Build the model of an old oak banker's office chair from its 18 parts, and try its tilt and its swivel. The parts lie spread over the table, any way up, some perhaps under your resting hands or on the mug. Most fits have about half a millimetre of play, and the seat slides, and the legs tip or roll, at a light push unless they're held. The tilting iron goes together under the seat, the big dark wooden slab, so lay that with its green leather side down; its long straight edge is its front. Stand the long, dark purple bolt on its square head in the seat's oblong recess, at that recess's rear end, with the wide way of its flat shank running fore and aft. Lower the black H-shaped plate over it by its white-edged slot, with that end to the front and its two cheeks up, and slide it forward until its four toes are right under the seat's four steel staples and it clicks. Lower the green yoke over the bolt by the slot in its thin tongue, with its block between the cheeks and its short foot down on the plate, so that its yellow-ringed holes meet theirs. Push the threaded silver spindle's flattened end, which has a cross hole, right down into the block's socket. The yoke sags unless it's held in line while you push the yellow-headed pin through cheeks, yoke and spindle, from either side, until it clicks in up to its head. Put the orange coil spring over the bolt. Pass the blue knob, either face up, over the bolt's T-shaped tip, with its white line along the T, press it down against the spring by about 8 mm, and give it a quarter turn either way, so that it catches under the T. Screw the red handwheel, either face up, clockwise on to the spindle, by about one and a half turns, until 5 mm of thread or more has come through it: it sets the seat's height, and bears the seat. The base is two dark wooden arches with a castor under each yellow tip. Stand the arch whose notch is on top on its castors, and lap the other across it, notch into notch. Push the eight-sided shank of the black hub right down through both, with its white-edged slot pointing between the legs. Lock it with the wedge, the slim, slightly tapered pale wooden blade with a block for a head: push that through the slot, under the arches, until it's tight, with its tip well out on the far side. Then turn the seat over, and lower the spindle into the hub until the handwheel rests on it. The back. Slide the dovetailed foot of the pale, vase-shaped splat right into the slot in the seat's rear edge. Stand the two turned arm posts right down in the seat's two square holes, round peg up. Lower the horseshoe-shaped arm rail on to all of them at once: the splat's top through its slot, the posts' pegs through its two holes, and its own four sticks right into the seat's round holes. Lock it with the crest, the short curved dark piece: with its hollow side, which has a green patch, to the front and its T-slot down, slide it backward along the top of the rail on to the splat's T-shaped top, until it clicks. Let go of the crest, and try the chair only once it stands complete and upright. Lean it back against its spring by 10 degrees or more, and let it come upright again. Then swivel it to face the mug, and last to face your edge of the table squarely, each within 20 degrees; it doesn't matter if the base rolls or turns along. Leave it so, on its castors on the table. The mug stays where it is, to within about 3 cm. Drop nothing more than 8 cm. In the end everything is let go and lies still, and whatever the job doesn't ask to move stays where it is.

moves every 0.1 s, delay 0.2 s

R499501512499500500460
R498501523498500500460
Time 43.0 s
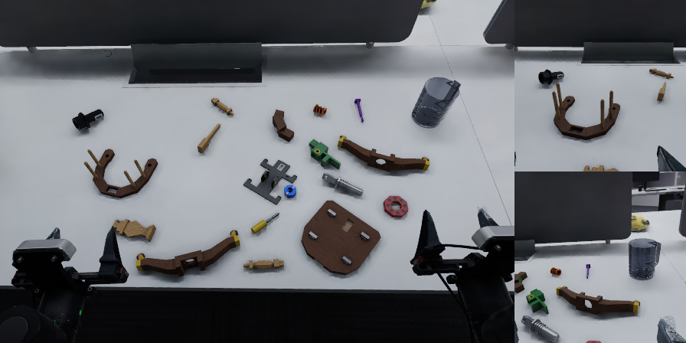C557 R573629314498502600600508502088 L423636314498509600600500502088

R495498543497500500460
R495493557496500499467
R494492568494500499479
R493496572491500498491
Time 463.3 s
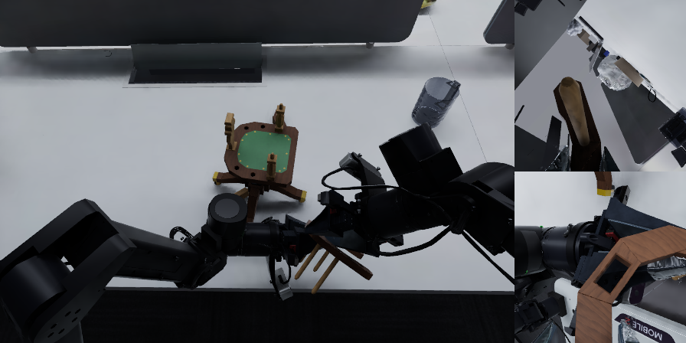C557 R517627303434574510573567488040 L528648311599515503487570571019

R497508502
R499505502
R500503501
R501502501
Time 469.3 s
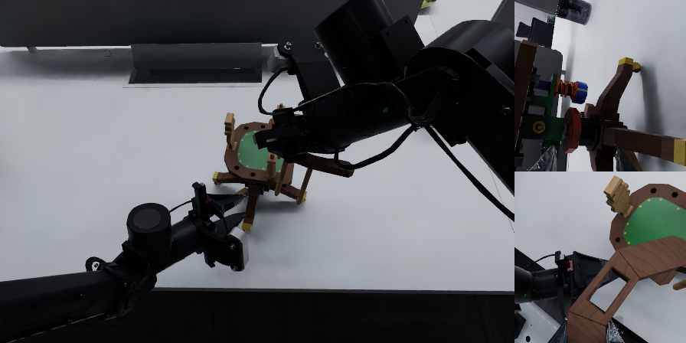C557 R501593323449579534582533546024 L487647330573529562507587451036

R472520547518510492490 L463502527467464467500
R475527539512509498490 L462501528470463466500
R483526527507507501490 L460502529475465466500
R488523520505505502490 L459502529479466466500
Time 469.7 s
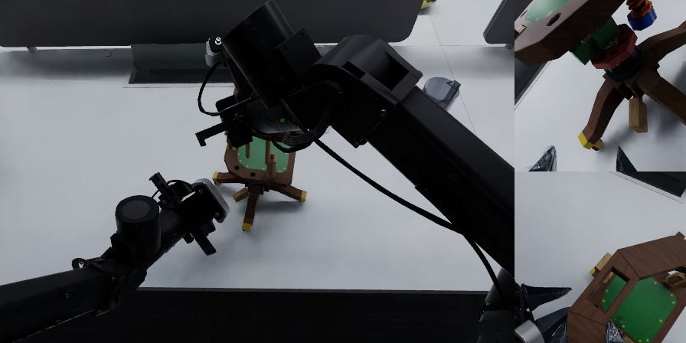C557 R489599339464574557587506548024 L472649340548536580561551440036

R492516513504504502490 L464502526485473472500
R494512511504503502490 L470501522489480477500
R497504508504503501490 L480501515494489484500
R500498506503503501490 L487501510496495489500
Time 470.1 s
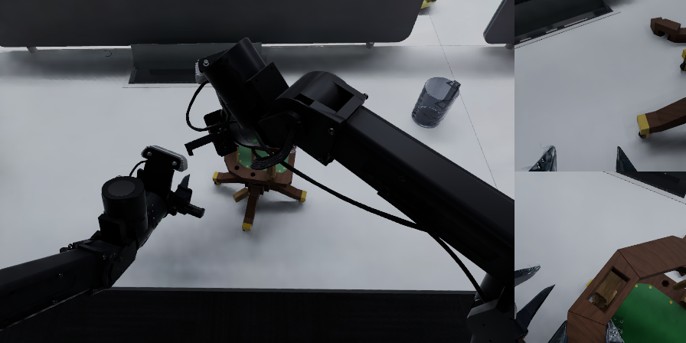C557 R485610344465573559589505546024 L455650350524540588594513468036

R501494505503503501490 L497500505498500494500
R501495505503503501490 L504497502499503496500
R501495505503502501490 L508499499500504497500
R501495505503502501490 L508499499500504497500
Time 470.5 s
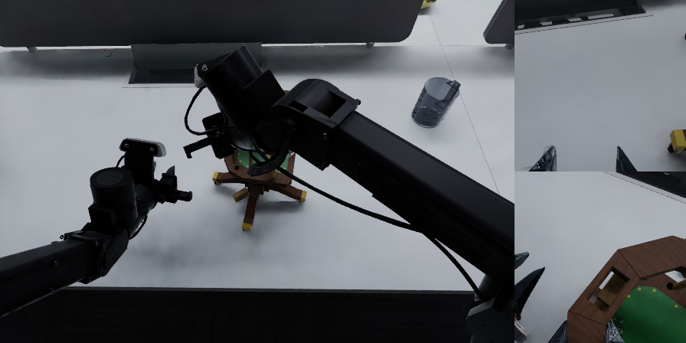C557 R484611344465572560589505545024 L448650354518542589598503479036

R502495504502502500490 L507498499500504497500
R502494504502502501490 L506499499500504497500
R502495504502502501490 L507499499500504497500
R502496504502502501490 L507499499500504497500
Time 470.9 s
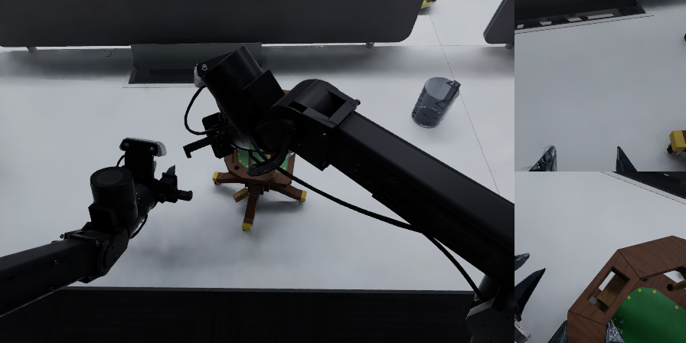C557 R484611345465572560589505545024 L448650354518542589598502479036

R502495504502502500490 L507498499500504498500
R501495504502502501490 L507498499500504498500
R502495504502502501490 L507499499500504498500
R502496504502502501490 L507498499500504498500
R502496504502502500490 L506498499500504498500
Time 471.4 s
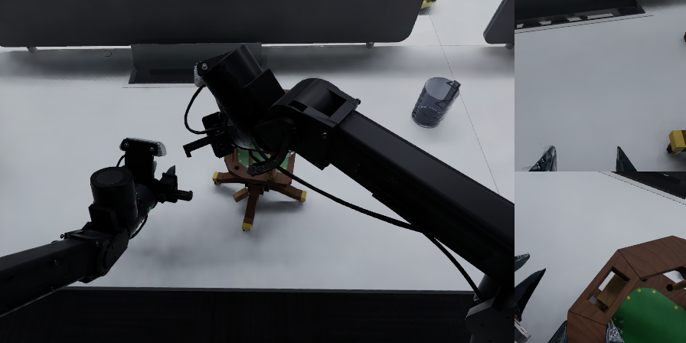C557 R484611345465572560589505545024 L448650354518542589598502479036

R501495504502502501490 L506499499500504498500
R501495503502502501490 L507499499500504498500
R501495503502502501490 L507498499500504498500
R501495504502502501490 L507498499500504498500
R502498504502501500490 L507499499500504498500
R502501504502500500490 L506498499500504498500
R502503504502499500490 L506498499500504498500
R502498504 L507499499500504498500
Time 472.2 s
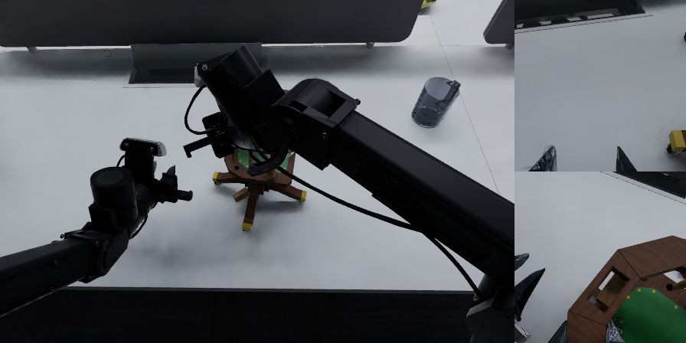C557 R484612345466572560589505545024 L448650354518542589598502479036

R502493503503500501490 L507498499500504497500
R502493503 L507498499500504497500
R502493503 L507498499500504498500
R501493503 L507498499500504498500
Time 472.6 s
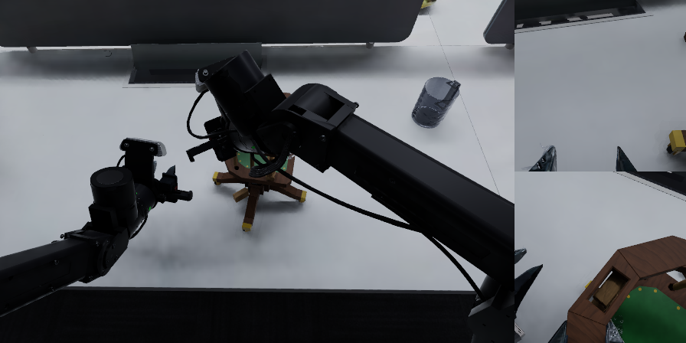C557 R484614345465573559588504547024 L448650354518542589598502479036

R501493503 L507498499500504498500
R502493503 L507498499500504498500
R502493503 L506499499500504498500
R501493503 L505499499500503498500
R501494503 L504499500
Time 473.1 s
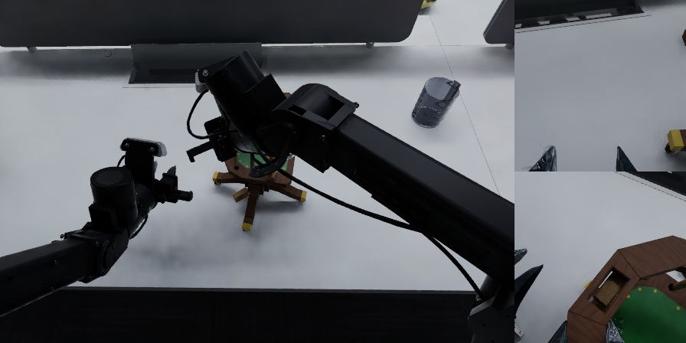C557 R484614345465573559588504547024 L449650354519542589598502478036

R502493503 L503498500
R502493503 L502498500
R501493503 L502499500
R501493503 L502499500
R502494503 L502499500
R502493503 L503499500
R501493503 L503499500
R502493503 L502499500
R502494503 L502499500
R502493503 L502499500
R501492503 L503499500
R502492503 L503499500
R502492503 L502499500
R502493503 L502499500
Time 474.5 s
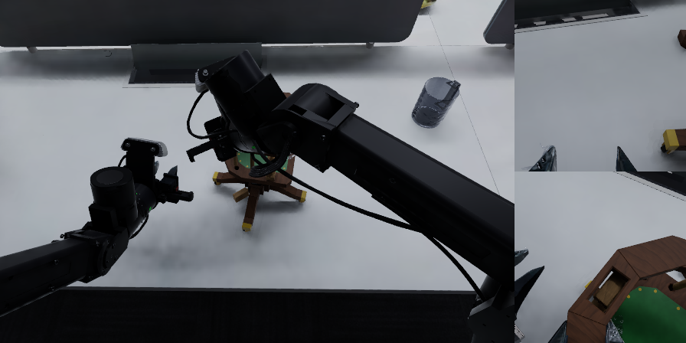C557 R484614345465573559588504547024 L449650354520542588597501477036

R502493503 L502499500
R502493503 L502499500
R502493503 L503499500
R502494503 L503499500
R502494503 L502499500
R501494502 L502499500
R501495502 L503499500
R501497502 L503499500
R501497501 L502499500
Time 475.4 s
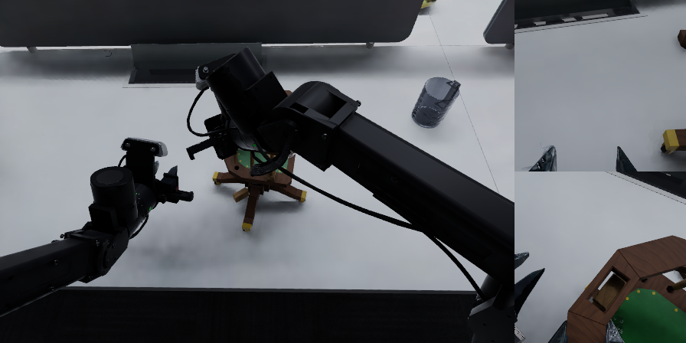C557 R484613345465572560588504547024 L449650354520542588597501477036

R501498501 L502499500
R501498501 L502499500
R501498501 L502499500
R501498501 L503499499
R501498501 L503499499
L502499500
R500502501
R500505501 L502499500
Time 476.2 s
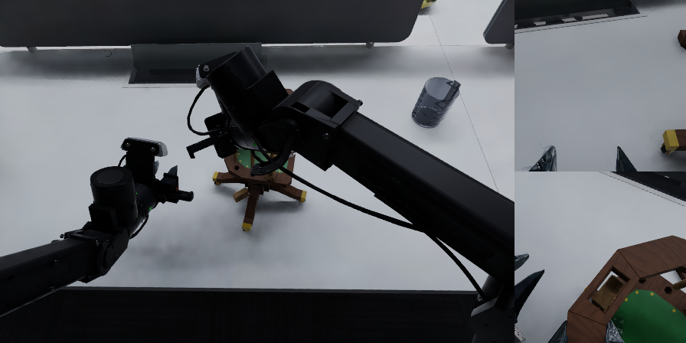C557 R484612345465572560588504547024 L449650354521542588597501477036

R500504501 L503499500
L503499500
L502499500
hold
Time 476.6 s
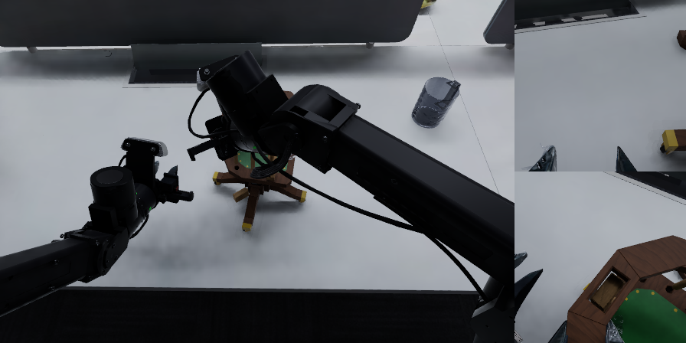C557 R484613345465571560588504547024 L450650354521542588597501477036

hold
hold
hold
hold
hold
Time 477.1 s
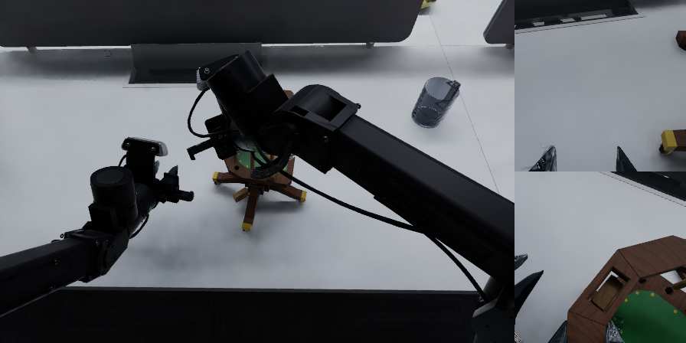C557 R484613346465571561588504546024 L450650354521542588597500476036

hold
hold
R500502500
R500504500
R500505500
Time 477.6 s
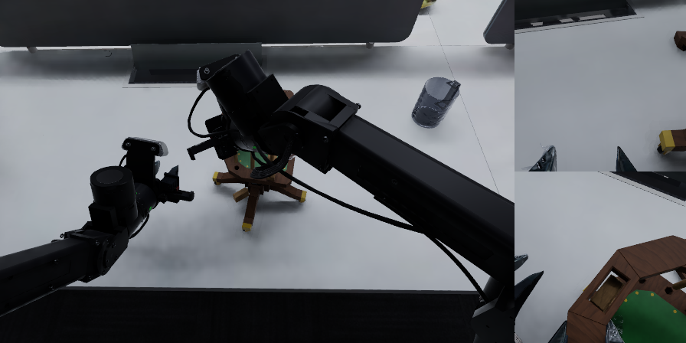C557 R484613346465571561588504546024 L450650354522542588597500476036

R499505500
R499504500
R499504500
R499504500
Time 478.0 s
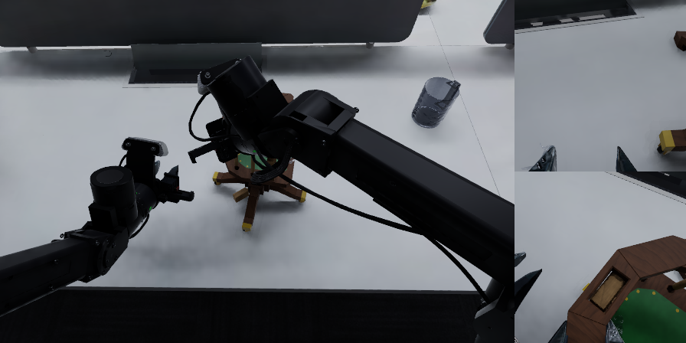C557 R484615345465571561589504546024 L450650354522542588597500476036

R500504500
R500505500
R499505500
R499505500
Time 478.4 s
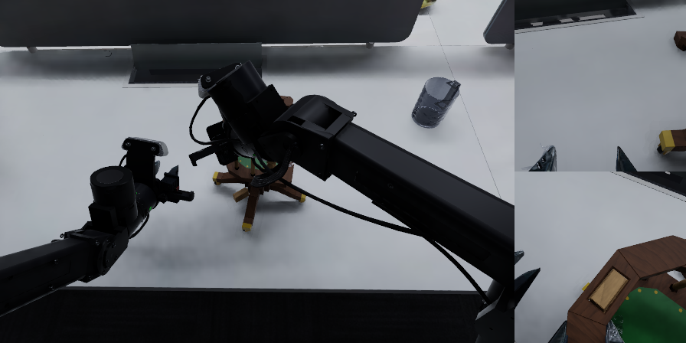C557 R484617345465571561589504546024 L450650354522542588597500476036

R499504500
R499504500
R499505500
R500503500
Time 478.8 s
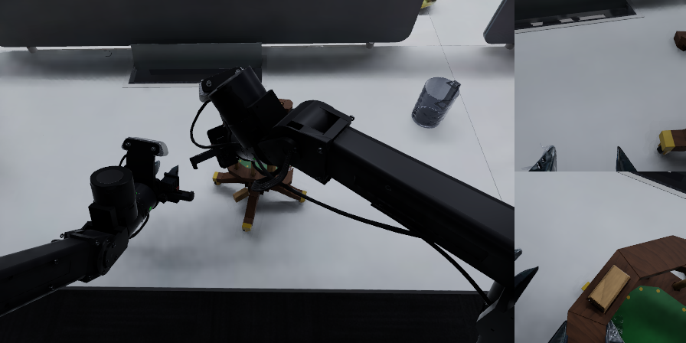C557 R484619345465571561589504546024 L450650354522542588597500476036

R499503500
R499503500
R499503500
R499503500
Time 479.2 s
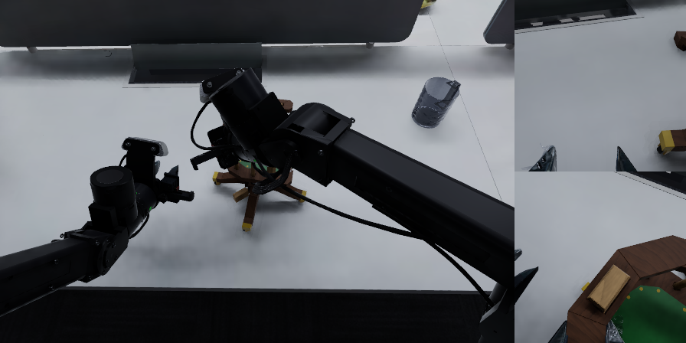C557 R484619345465571561589504546024 L450650354522542588597500476036

R499503500
R499503500
R499502500
R500502500
R500502500
R499502500
R500502500
R500502500
R500502500499500500520
R500502500499500500520
R500502500499500500517
R499502500
R499502500
hold
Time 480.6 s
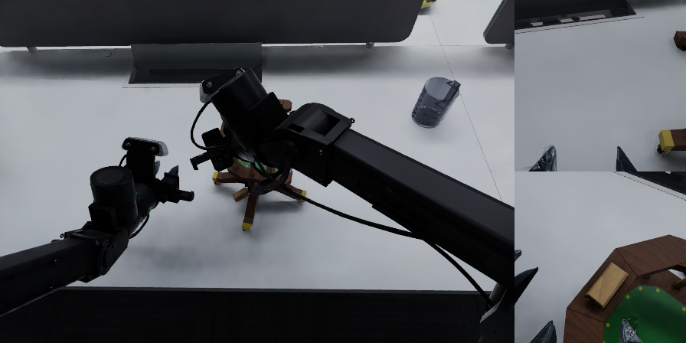C557 R484619345465571561589504546042 L450650354522542588597500476036

hold
R502493496
R503485493
R505478490
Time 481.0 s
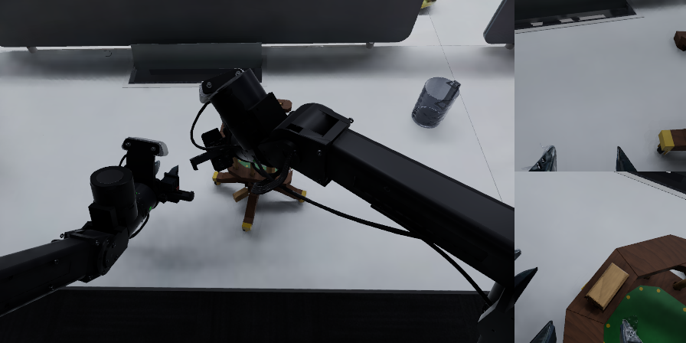C557 R484619346465571561589504546042 L450650354522542588597500476036

R506472488
R515474481
R525478476500499498500
R540480469499497497500
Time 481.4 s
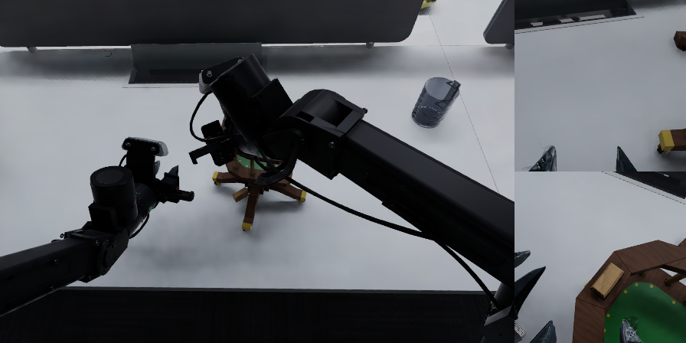C557 R486612343464571561588505546042 L450650354522542588597500476036

R550482465498496497500
R560492468497493496500
R564501473497490496500
R562520489497487496500
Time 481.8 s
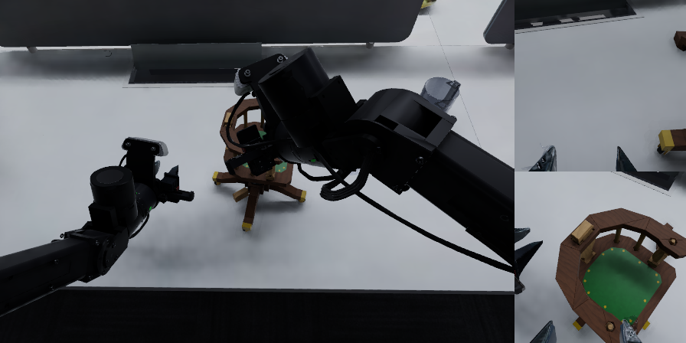C557 R501603332464572559587504549042 L450650354522542588597500476036

R556532500498485496500
R540544518499484498500
R526547530501483500500
R512548541502484501500
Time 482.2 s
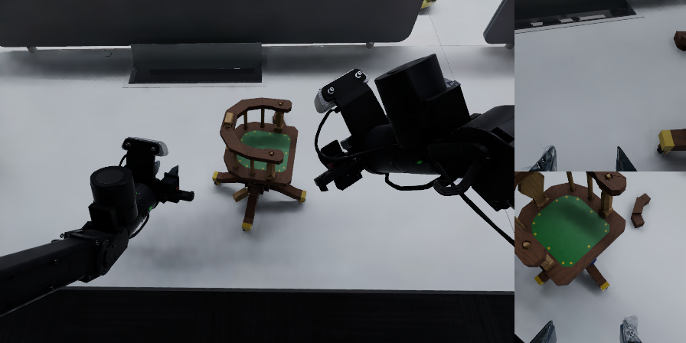C557 R526611331461576552581502558042 L450650354522542588597500476036

R503548545503485501500
R495546548504487502500
R491545549504489503500
R487541547504491503500
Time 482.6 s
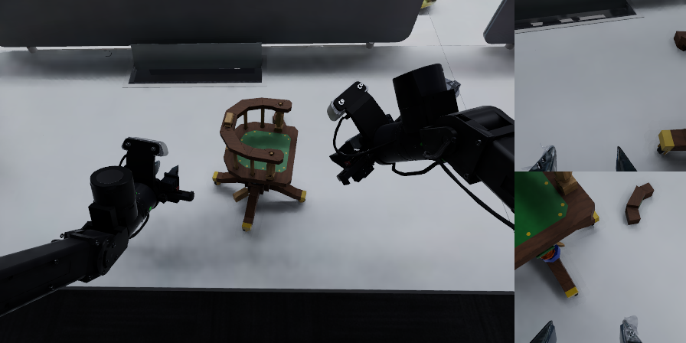C557 R532631346453576545571502570042 L450650354522542588597500476036

R485535546504492503500
R484528541504494503500
R484525537503495503500
R484524534503495503500
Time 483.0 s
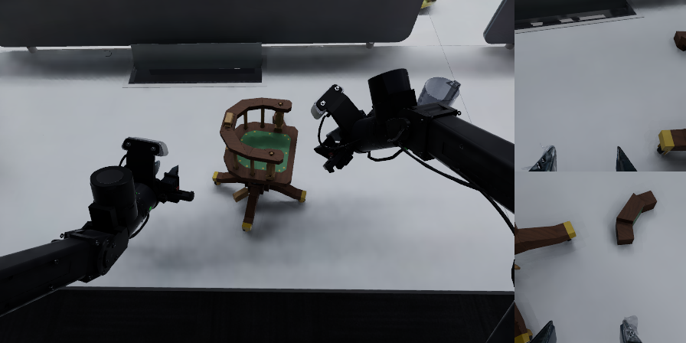C557 R528648364448574543565502576042 L450650354522542588597500476036

R483524534503495503500
R484521529502496502500
R485517524501497502500
R486511518501497502500
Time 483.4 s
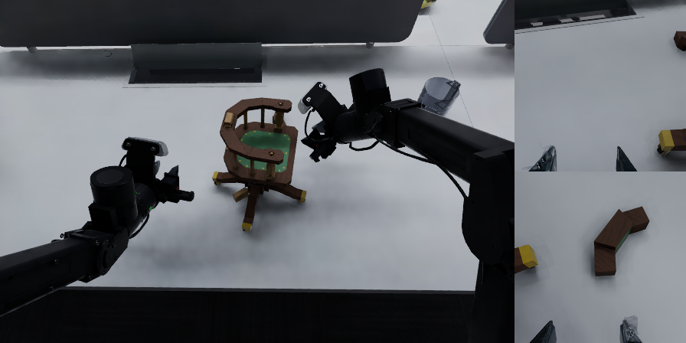C557 R523659378445572543562501578042 L450650354522542588597500476036

R487509514500497502500
R491505506
R495502499
R496500497
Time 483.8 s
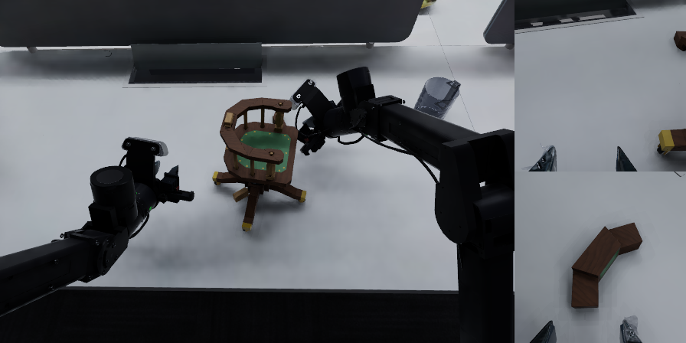C557 R519664385444571543561500579042 L450650354522542588597500476036

R496499497
R497499497
R497500496
R497500497
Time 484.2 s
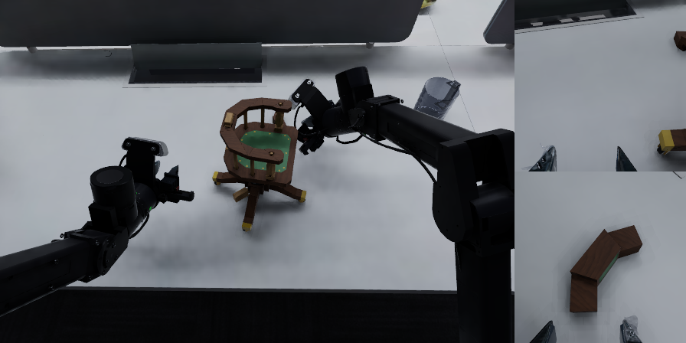C557 R519664386444570543561500579042 L450650354522542588597500476036

R497500497
R497500497
R497500496
R497500497
R497500497
R497500496
R491506500
R487510503
R487510502
R490508502
R492505504
R493506504
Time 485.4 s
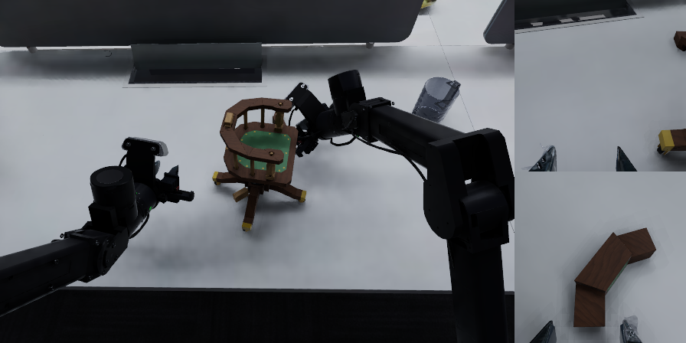C557 R516667386443571542560501580042 L450650354522542588597500476036

R494505502
R494504502
R494504503
R493505502
